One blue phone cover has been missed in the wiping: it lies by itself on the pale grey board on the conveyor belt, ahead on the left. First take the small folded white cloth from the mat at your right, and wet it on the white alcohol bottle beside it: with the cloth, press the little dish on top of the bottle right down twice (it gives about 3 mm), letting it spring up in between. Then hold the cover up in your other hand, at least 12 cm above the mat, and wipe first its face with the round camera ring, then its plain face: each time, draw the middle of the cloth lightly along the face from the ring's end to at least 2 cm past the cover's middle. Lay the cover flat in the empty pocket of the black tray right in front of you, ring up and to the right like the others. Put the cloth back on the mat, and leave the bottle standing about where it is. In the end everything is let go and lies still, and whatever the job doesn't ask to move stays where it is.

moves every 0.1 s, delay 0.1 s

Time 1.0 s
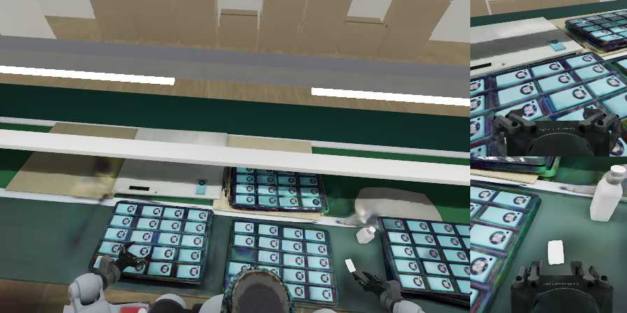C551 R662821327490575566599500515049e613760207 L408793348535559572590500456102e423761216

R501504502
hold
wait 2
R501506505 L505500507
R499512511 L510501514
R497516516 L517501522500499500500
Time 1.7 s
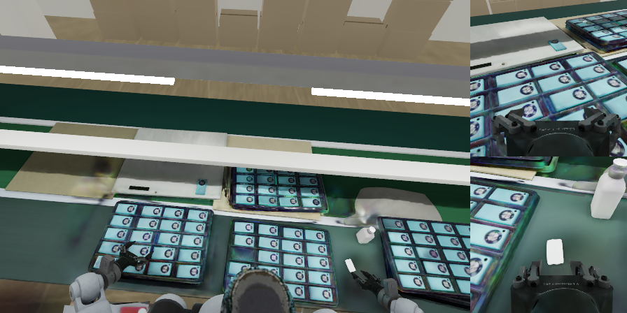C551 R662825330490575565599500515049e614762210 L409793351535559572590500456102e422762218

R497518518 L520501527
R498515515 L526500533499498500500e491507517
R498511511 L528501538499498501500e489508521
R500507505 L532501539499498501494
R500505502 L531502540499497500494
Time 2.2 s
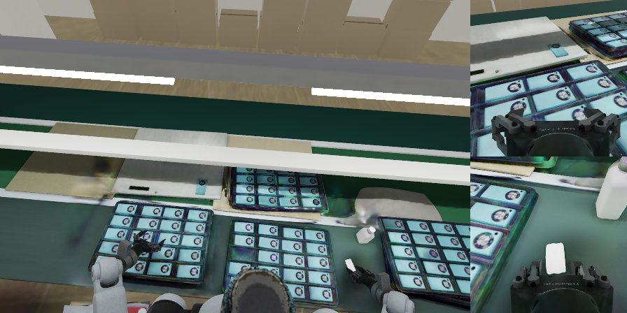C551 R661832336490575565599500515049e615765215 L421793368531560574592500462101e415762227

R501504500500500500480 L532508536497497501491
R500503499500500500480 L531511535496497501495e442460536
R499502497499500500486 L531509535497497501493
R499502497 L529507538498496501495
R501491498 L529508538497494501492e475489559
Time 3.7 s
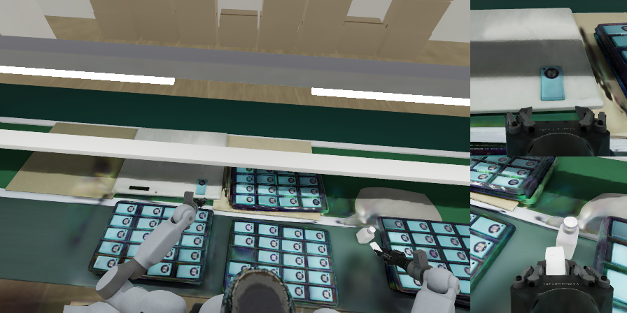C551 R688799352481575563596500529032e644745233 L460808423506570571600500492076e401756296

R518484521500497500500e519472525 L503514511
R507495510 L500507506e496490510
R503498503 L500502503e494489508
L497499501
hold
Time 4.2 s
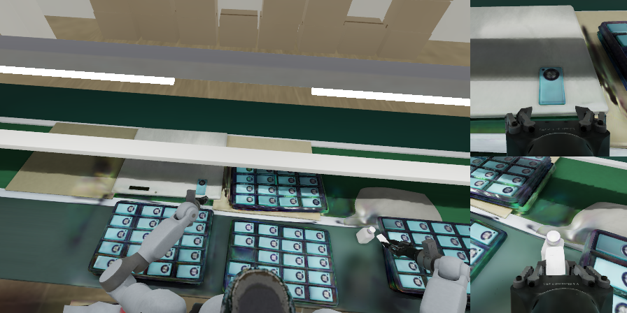C551 R693795357479575562595500532032e650736241 L461811426506570571600500492076e402755300

R499498501
R499498501
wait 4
R496499509 L500502503
R492498518 L500504505
R489498527 L500506508e497489511
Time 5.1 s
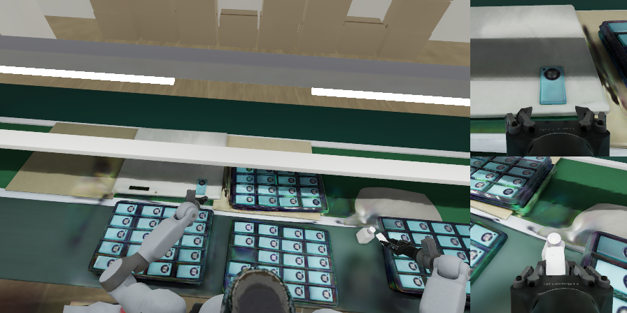C551 R692794359479575563595500532032e650737243 L461812426506570571600500492076e402755300

R487499532 L501507509e496486514
R490504527 L498507510
R493508519 L499509510
R496513509 L500508510
R498514503 L500507509e500490513
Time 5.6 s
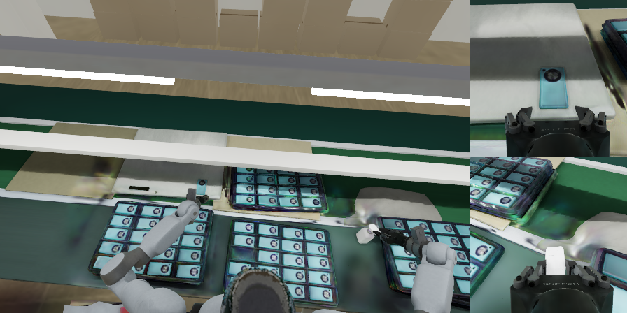C551 R687796372479575563595500532032e651738251 L461816431506570571600500492076e402752305

R501514500e500500501 L501506508e498486514
R501514499e500500501 L498505507
R502509498 L499505505
R501505498 L501503505
R500498499 L502501504e499492508
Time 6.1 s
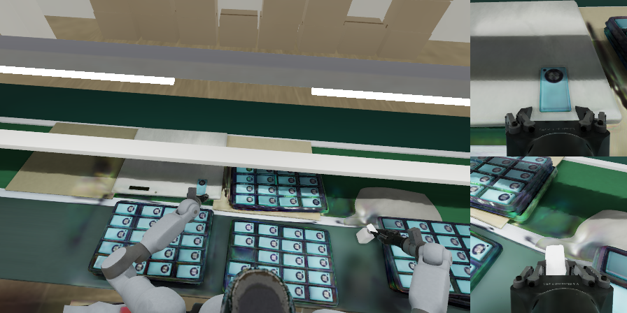C551 R688800372479574563595500532032e651739251 L461819433505571571600500492076e402749309

R500491500 L502502502e497489508
R500491500 L499501501
R500494501
R499506499 L500501500499500500472
R499514498 L500501500499500500472
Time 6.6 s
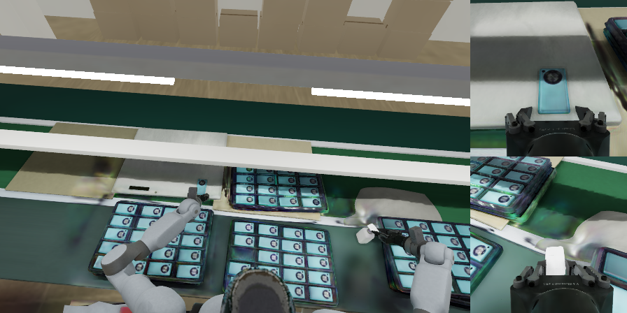C551 R688797372479575563595500532032e651738251 L462819434506570571600500492072e402746311

R499514499 L499501499500500501479e497491505
R500509499 L499502498500500501493e496490505
R500495499 L499501498499500501493
R500486499 L499499498499500500493
R500487500 L500499499
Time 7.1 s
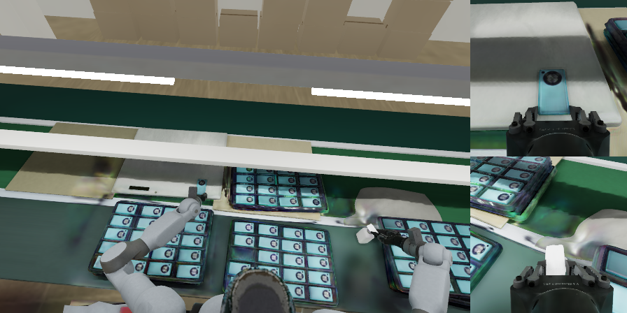C551 R688799371479575563595500532032e651738251 L461818434505570571600500492055e401744312

R499494501
hold
hold
hold
hold
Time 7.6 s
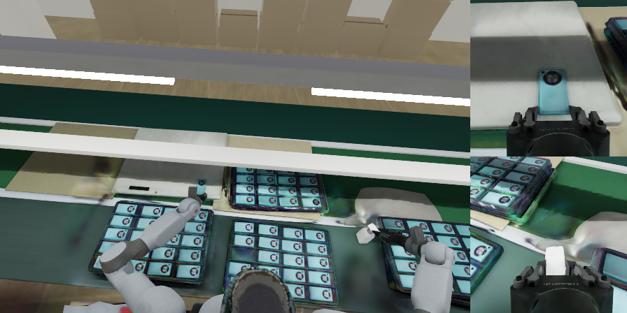C551 R688796371479575563595500532032e651737251 L461818434505571571600500492055e401744312

hold
hold
hold
R492490501500498499500 L502490498
R484480502501495498500 L503480497
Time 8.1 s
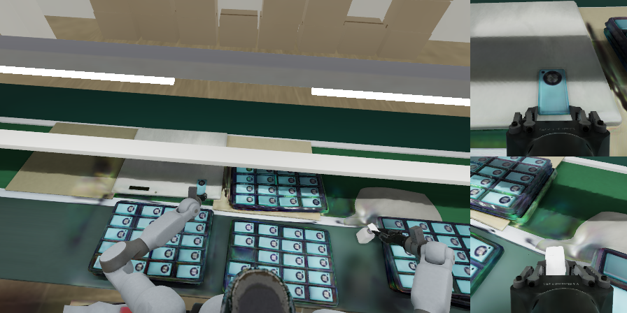C551 R687796371479575563595500532032e651737250 L461818434505571570600500492055e400743312

R468472504504488495500 L511464493503507502490
R455473505505482492500 L518454488505513504490
R440476506505478490500 L531455479507521506490
R435478507506477489500 L541458474508526507490
R430481507507476490500 L545466470508528507490e483471492
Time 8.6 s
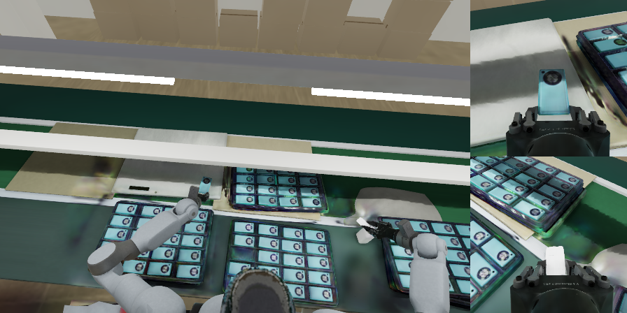C551 R663783376470574561580484558032e652733247 L471800425519566572594510467055e393734308

R430484507506476490500 L547469471508528507490e486473495
R430488507506477490500 L548475470508528508490
R429488507506477490500 L549478470508528508490
R429490507506478490500 L550482470508528508490
R429490508506478490500 L551484471508528508490
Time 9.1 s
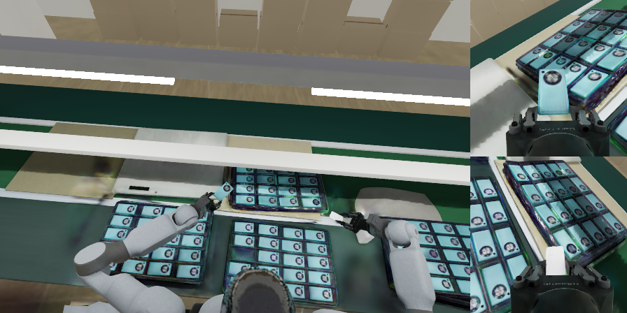C551 R628777381460574554547466581032e653733252 L494788409546561565563529428055e389725308

R428492508506478491500 L555486472508528508490
R427494508506478492500 L559487473508528508490
R427496508506479492500 L562490474507527507490
R427497507506479492500 L563493476507525507490
R435499506506482493500 L556497483506520505490
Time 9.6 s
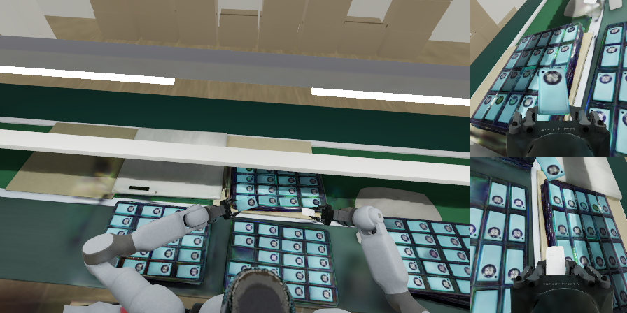C551 R593776386454577545509454588032e650739266 L523784393564561546518546413055e395724317

R444501505505486495500 L549499489505516504490
R460503503502492497500 L535502496503508502490
R470503502501497499500e496499514 L528500499e518510515
R486502501e501495506 L512501502
R497501499 L505499502
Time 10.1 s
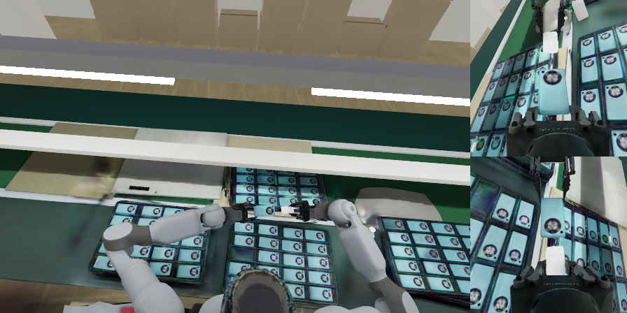C551 R575777388452577542496450587032e645744277 L540785389569562539504549413055e404726327

R502500501 L499498504
R502500501 L500497503
L500497503
L500498503
hold
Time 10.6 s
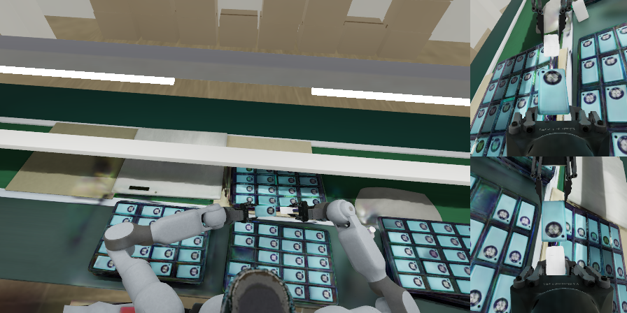C551 R574777388452577542496450586032e646744277 L540785389569561539504550413055e405727327

hold
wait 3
R492504503
R484508505500499500500
R477511504
R479512505
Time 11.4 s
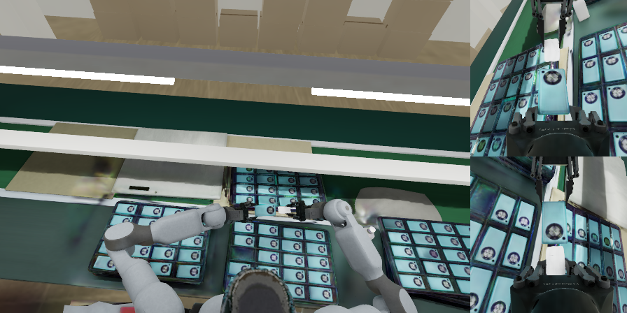C551 R571779389453577542495450586032e644745279 L540785390569561539505550414055e405727327

R482510504e495502509
R486508503e497500507
R490505501
R491503500
R487501499
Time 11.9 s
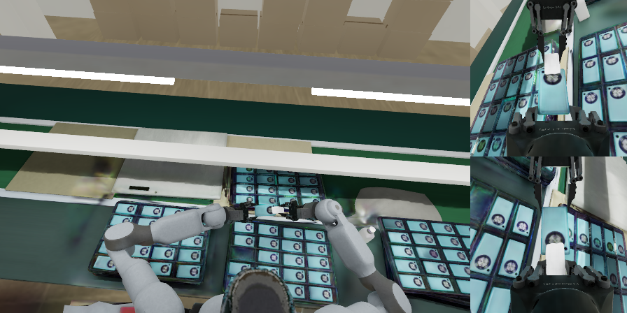C551 R565783391453577542495450586032e642747283 L540785390569561539505550414055e405727327

R483500498
R476500496 L501499498
R474500496 L501499498
R472499496
R471499496
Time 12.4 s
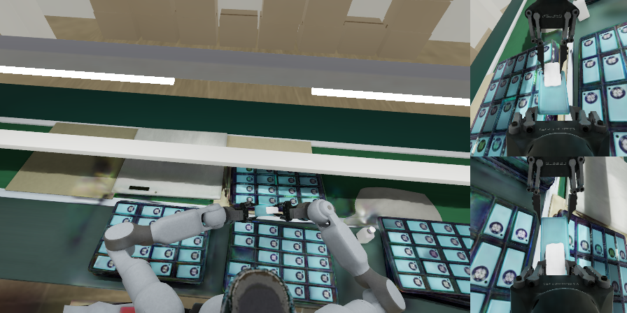C551 R556783391453578542495450586032e639749287 L540785390569561539505550414055e405727327

R471499496
R472500495
R475500495
R478500496
R486493493
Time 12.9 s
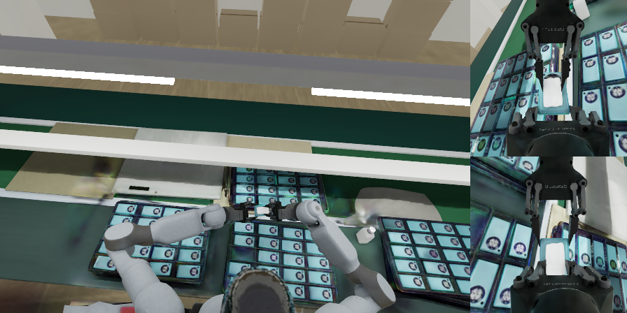C551 R546783391453577542495450586032e635752291 L540785390568562539505550414055e405727327

R492487489 L502499499
R496489492
R498494498 L498501502
R499499499 L498501502
L498501501
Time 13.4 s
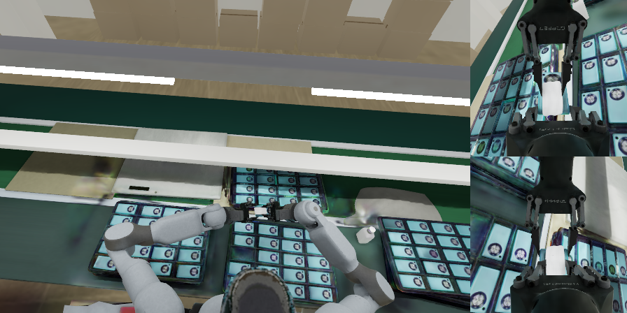C551 R543780388453577542495450586032e635751292 L541785389569561539504550414055e404727327

R499500498 L499501501
R499500498
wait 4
R510493497 L499497499507503502490
R520486494 L498494498515505504490
R530483494496500505500 L497491494526509507490
R533485492492499509500 L498490491534512510490
R539491496489500512500 L498491488538513513490
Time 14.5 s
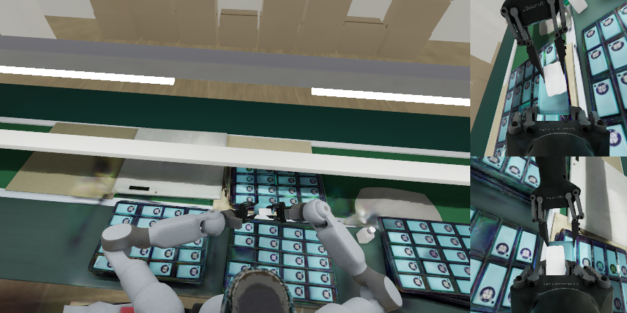C551 R549775384447576537496454588032e639749288 L539782391568553551493574433055e402725325

R537495497486500515500e516486484 L499491488541513515490
R533501499485501515500e512487490 L498492490543514515490e494504492
R531505501486501513500 L498493490542516515490e493507489
R521507500487500513500 L495498492541517514490
R518509502488500513500 L495497494541518513490
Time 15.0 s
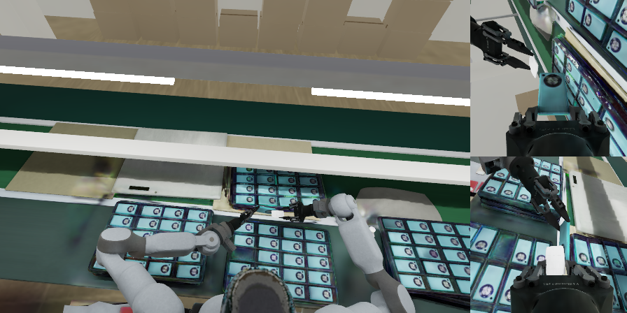C551 R563773380427566519503475597032e644744282 L539774387575521562465593510055e399724322

R511510502489500512500e502494504 L493499496540519513490
R509511502490500511500e504491505 L493497498541521512490e495505492
R508514502491500508500 L491498500540523512490e497508493
R504513502492500508500 L489499502539523511490
R498512501494500507500e498499507 L490495503538523510490
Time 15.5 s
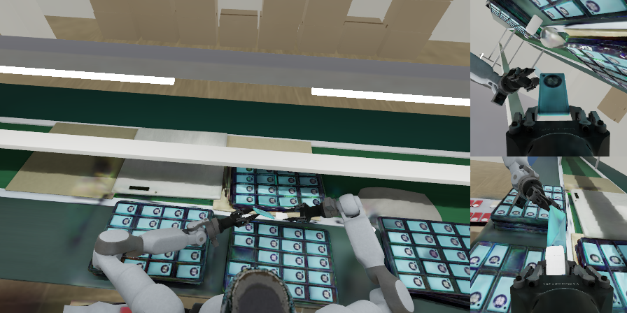C551 R568777380415552508505493600032e643744285 L538770381595497532473550583055e398725320

R497513501494500506500e500495507 L492493503536523509490
R499512501495500503500 L492493503528518507490e509504509
R498510502497500502500 L493494504521513506490e507508504
R497505501 L496498502509507503490
R498502501e502496501 L499500503
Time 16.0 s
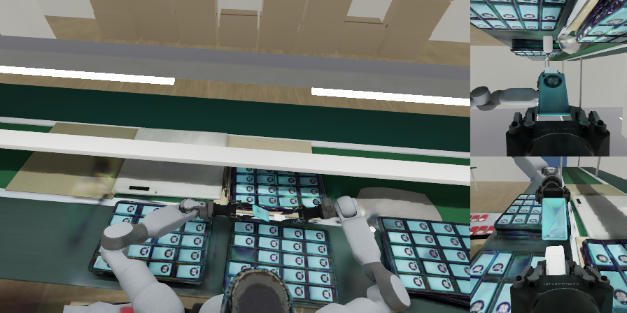C551 R566782380411545504505500600032e642744287 L535766380600499497503500600055e402725325

Re503495501 L499502501
R502502501
R502501501
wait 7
R490498502
R481496503
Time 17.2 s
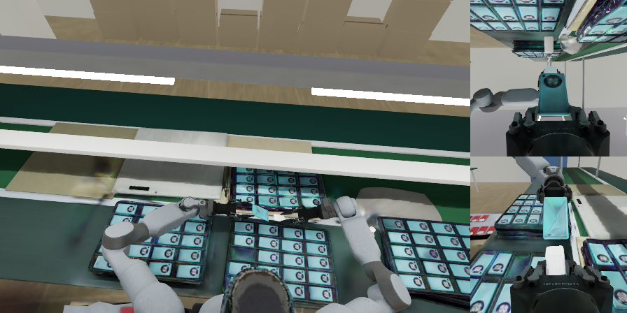C551 R566782380411545504505501600032e642743288 L535766381600500496504499600055e403725326

R474496501
R474498499e500496505
R478499498e502493504
R484500497
R489499498
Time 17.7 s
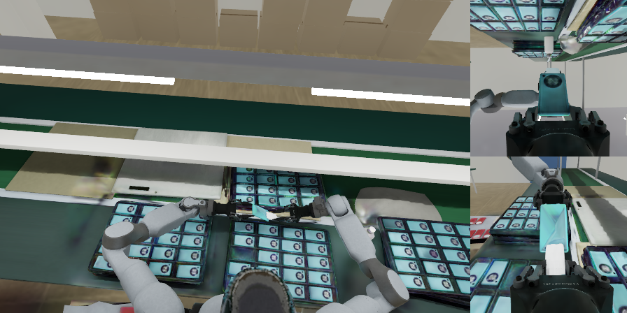C551 R556781381411545504505501600032e642742291 L535766381600500496504499600055e403725326

R490497499
R488494499
R486491499e502493503
R482488498e502492504
R481486498
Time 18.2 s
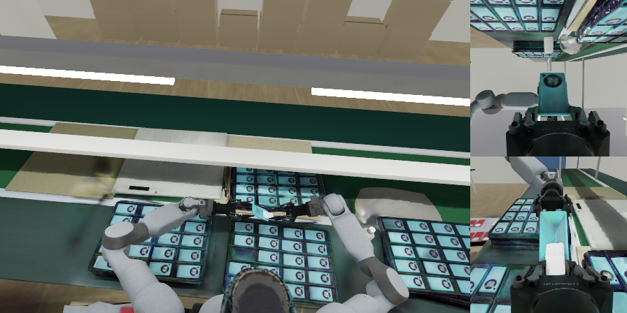C551 R550779382411545504505501600032e641741292 L534766381600500496504499600055e403725326

R479484498
R477483498
R477483498
R478483498
R480485498
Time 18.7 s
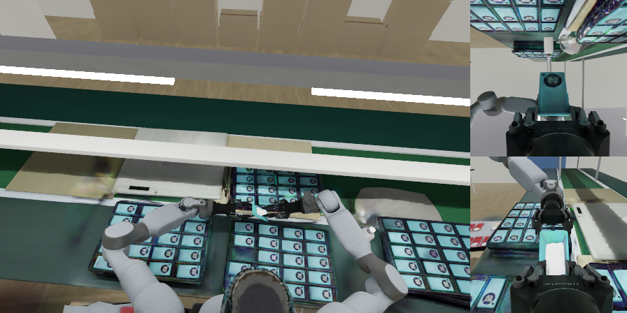C551 R542772382411545504505501600032e641740295 L534766381600500496504499600055e403725326

R482487498
R494485498
R504482497
R506488499
R502495500
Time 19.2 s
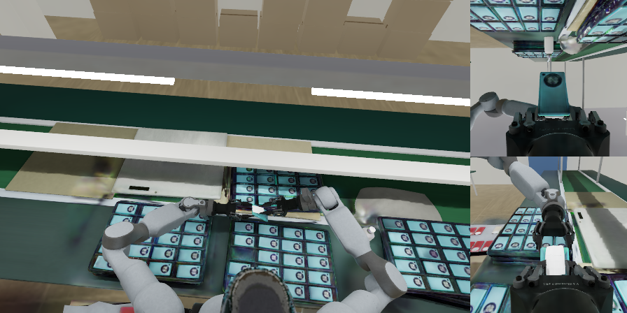C551 R539764382411545504505500600032e641738296 L535766381600500496504499600055e403725326

R498499498e502496500
R498499498e502496500
hold
hold
hold
